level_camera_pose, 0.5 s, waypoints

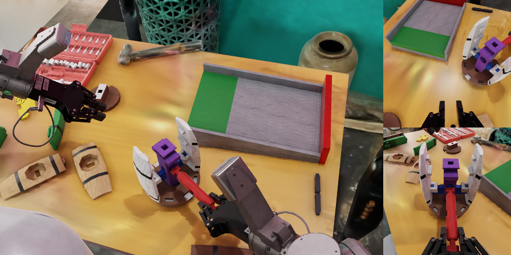R -17 637 329, -57 50 66, 76 0 65, 19. L -231 576 510, 74 67 7, 9 0 -100, 18. Camera 725, -6 78 62, 100 8 0
R496659332443550566576500565019 L442644378574567507509500400018

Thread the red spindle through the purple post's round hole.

R494659334443550566576500565000
